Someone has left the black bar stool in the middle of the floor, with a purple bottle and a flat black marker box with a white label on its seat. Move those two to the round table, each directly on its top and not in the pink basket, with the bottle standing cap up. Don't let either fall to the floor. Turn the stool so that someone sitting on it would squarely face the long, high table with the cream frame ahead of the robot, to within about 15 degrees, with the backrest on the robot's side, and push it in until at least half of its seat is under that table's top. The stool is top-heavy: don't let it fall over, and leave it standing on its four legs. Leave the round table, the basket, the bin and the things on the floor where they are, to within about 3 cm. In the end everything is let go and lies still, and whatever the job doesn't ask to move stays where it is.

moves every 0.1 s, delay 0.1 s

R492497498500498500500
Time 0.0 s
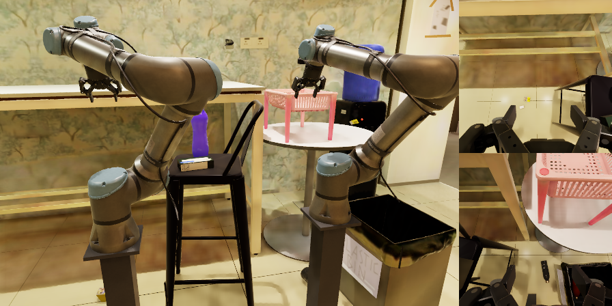C516 R590538595491588547598499521087 L374536549492588547598499519088

R483493496500496500500
R464484492501492501500
R452479489502489501500
R437473485502485502500
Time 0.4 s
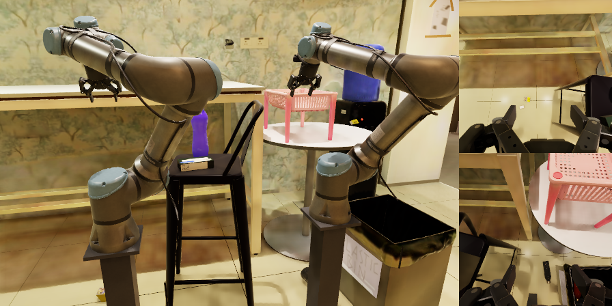C516 R584536593489588546597499525087 L374536549492588547598499519088

R431470484502484501500
R426470483502483502500
R426473484502484501500
R425480485502484502500
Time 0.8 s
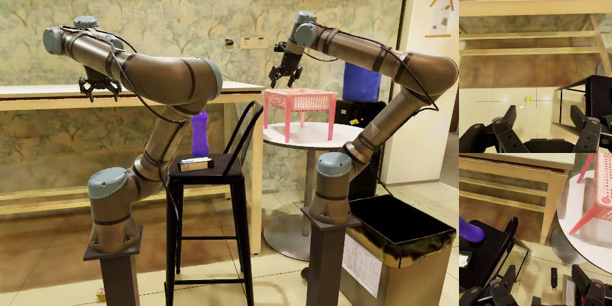C516 R556524587476586545589500546087 L374536549492588547598499519088

R424484486502485501500
R423492488502485502500
R422495489502486501500
R421503490502486501500
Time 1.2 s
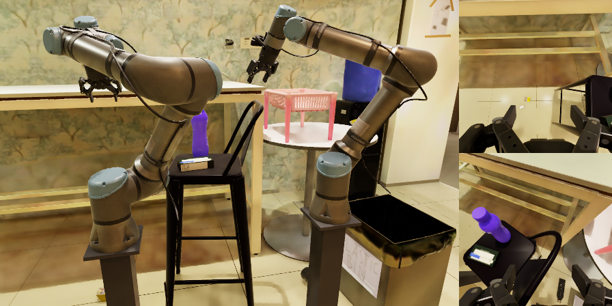C516 R528519582466584542578500563087 L374536549492588547598499519088

R420507491501487501500
R421512492501487502500
R420513493501487502500
R426516494502488502500
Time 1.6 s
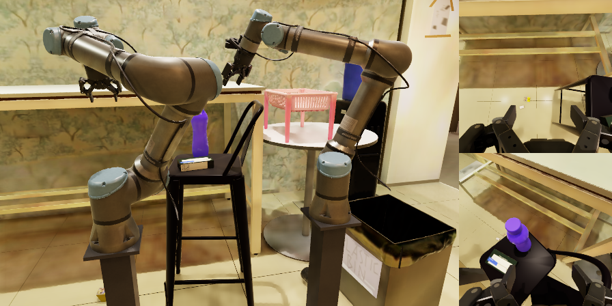C516 R498522579458583537566500575087 L374536549492588547598499519088

R432518497501490501500
R452524503501494501500
R466529508
R482526509
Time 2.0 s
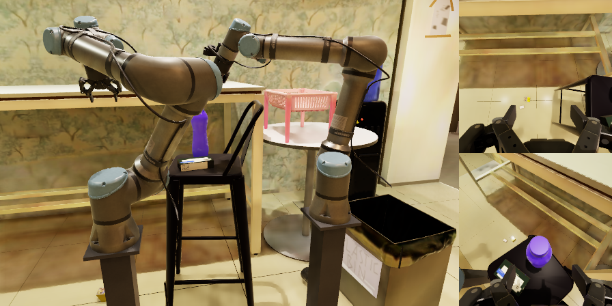C516 R476530579453582533557500582087 L374536549492588547598499519088

R488520507
R495510504
R498505502
hold
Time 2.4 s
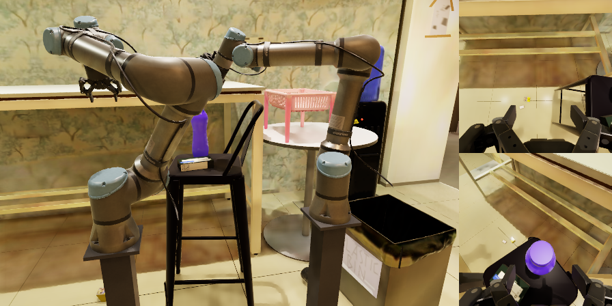C516 R472536581453582533557500582087 L374536549492588547598499519088

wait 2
R497507502
R494513504
R493517506499500499500
R493516506
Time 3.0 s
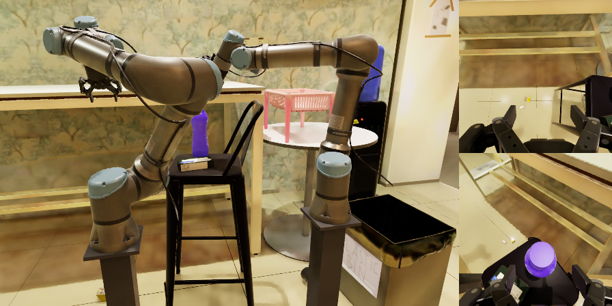C516 R471538582453582533557500582087 L374536549492588547598499519088

R493514506499500499493
R492512505500500500493
R493513505500500500489
R493513504
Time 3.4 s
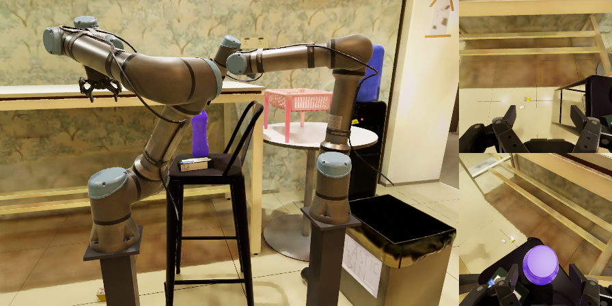C516 R468543584454582532557500582080 L374536549492588547598499519088

R496508503
R498504501
hold
hold
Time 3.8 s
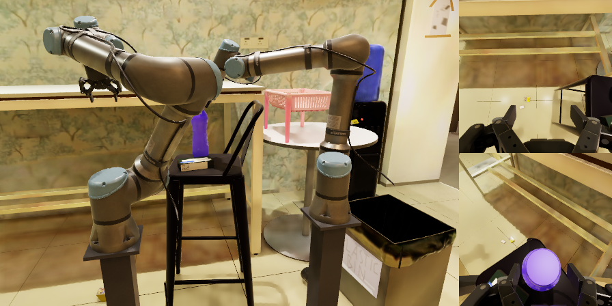C516 R466546585453582532557500582076 L374536549492588547598499519088

R500500500500500500460
R500500500500500500460
R500500500500500500460
R500499500500500500460
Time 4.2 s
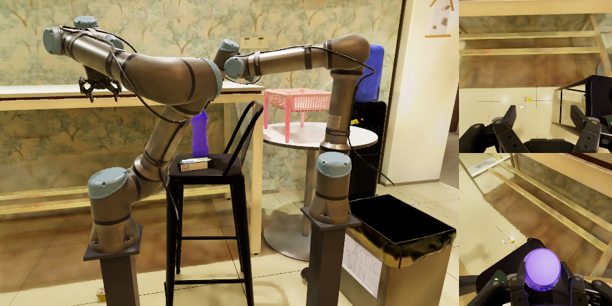C516 R466546585453582532557500582057 L374536549492588547598499519088

R500490500500500500460
R500481500500500500460
R500460500500500500460
R500445500
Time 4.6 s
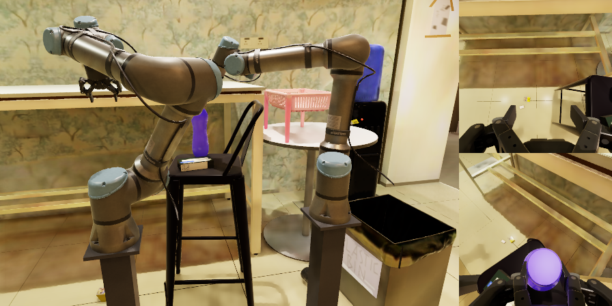C516 R466542585454583532557500582048 L374536549492588547598499519088

R502429500
R505423501
R513422501500502501490
R519424502500504501490
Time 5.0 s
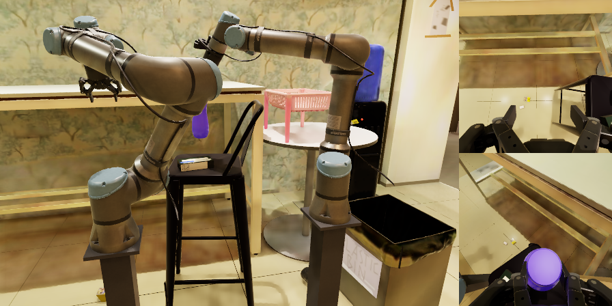C516 R467521585454583532557500582048 L374536549492588547598499519088

R531428503501507501490
R538429504501507500490
R545434504501508500490
R547434504500509501490
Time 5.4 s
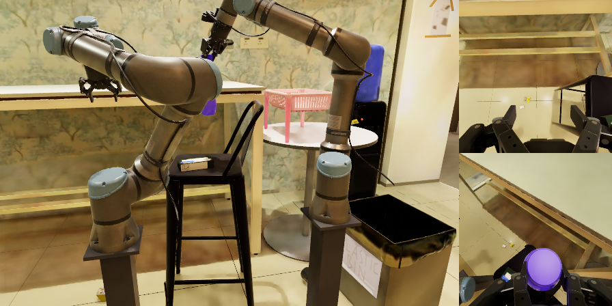C516 R479491586456582536564500577048 L374536549492588547598499519088

R552443505500510501490
R555448506500510501490
R561461506500510500490
R565466506501511500490
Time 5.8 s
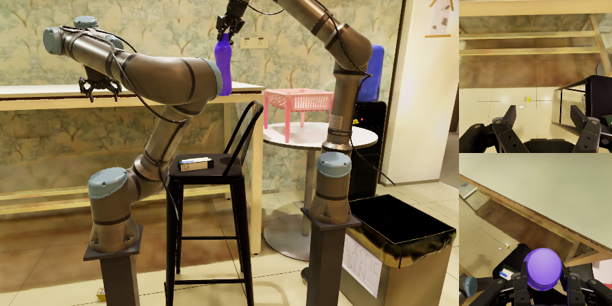C516 R498471588461582541573500569048 L374536549492588547598499519088

R572478506501512500490
R575484507501513500490
R580493507500514501490
R580497508500514500490
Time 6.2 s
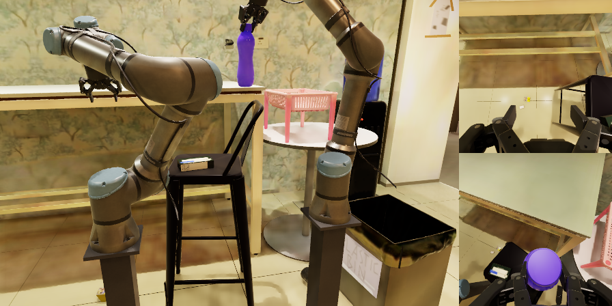C516 R524463591468582548582500557048 L374536549492588547598499519088

R581502508500513500490
R580504509500513500490
R580510510500513501490
R578512512500513501490
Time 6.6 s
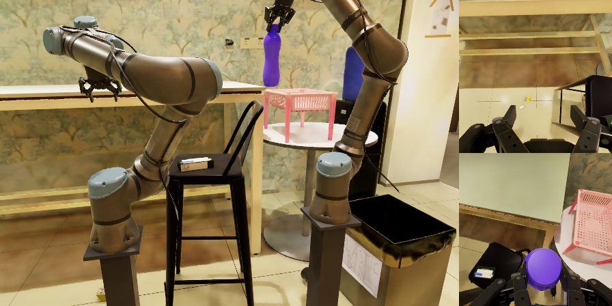C516 R554464594476582552591500542048 L374536549492588547598499519088

R576517513500512500490
R575519514500512500490
R574525515500512500490
R573528516500512500490
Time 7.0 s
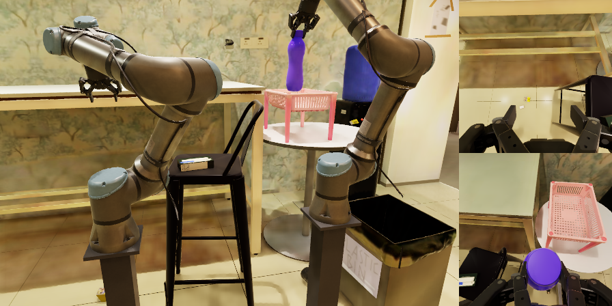C516 R582471599485582555596500527048 L374536549492588547598499519088

R572532517500511500490
R571533517501511500490
R571535518501511500490
R570535518500511500490
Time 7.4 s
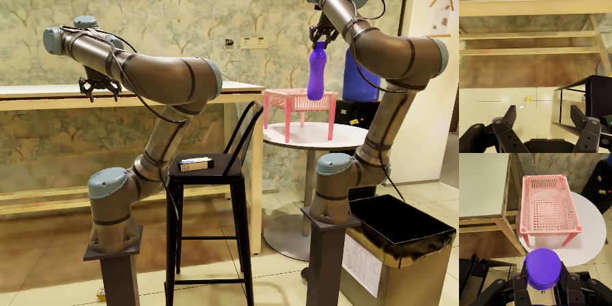C516 R609483605493582557599500512048 L374536549492588547598499519088

R570535519500511500490
R570536519500511500490
R570536519500511500490
R570536519500510500490
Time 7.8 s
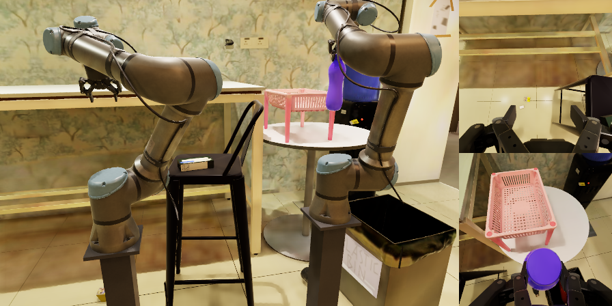C516 R635496612501582558600500498048 L374536549492588547598499519088

R570536519500510500490
R570536519500511500490
R566534523500511500490
R561533527500510500490
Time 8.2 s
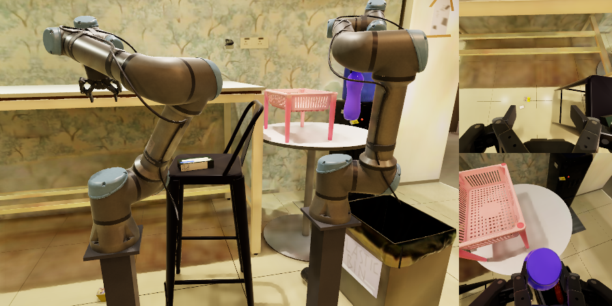C516 R661509619509582557599500484048 L374536549492588547598499519088

R554529535500509500490
R550525539500509500490
R543521548500509500490
R539520552500508500490
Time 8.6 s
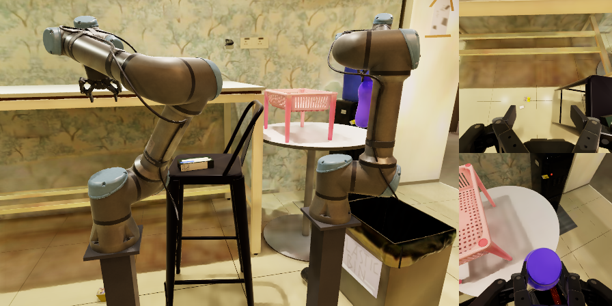C516 R681520632516582555596500472048 L374536549492588547598499519088

R531516560500508500490
R526514564500507500490
R518511572500507500490
R514510576500506499490
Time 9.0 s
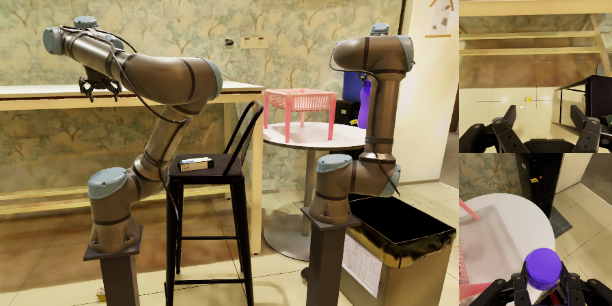C516 R692527654521582553593500463048 L374536549492588547598499519088

R511509579500505499490
R511508578500505500490
R509508570500505500490
R508508561500505500490
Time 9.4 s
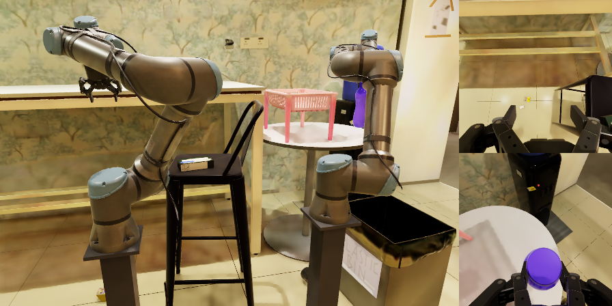C516 R697530680525582552591500457048 L374536549492588547598499519088

R505516539
R503523523
R500526507
R499524504
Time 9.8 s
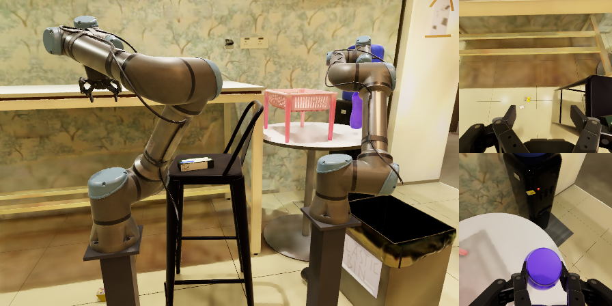C516 R699535696527582551589500454048 L374536549492588547598499519088

R499518501
R499509500
R499503500
hold
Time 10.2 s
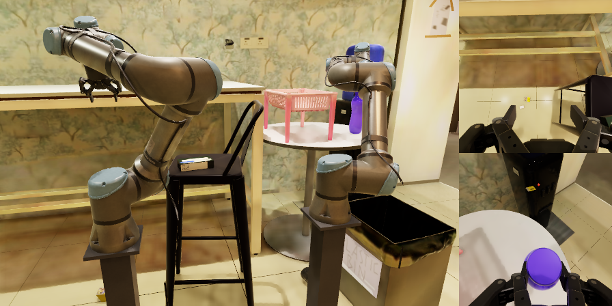C516 R699543697527582550589500454048 L374536549492588547598499519088

R499498500
R499498500
R500498500
hold
hold
R500500500
R500501500
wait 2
R500501500500500500540
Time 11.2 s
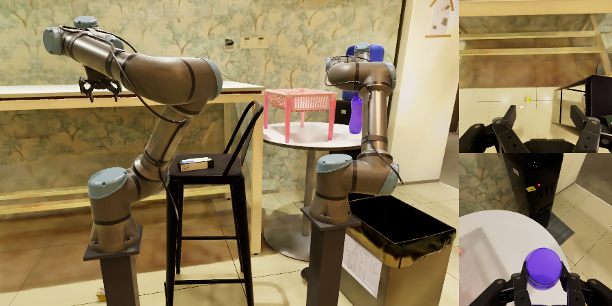C516 R699543697527582551589500454048 L374536549492588547598499519088

R500501500500500500540
R498494495500500500540
R495486491500500500530
R490472480500500500517
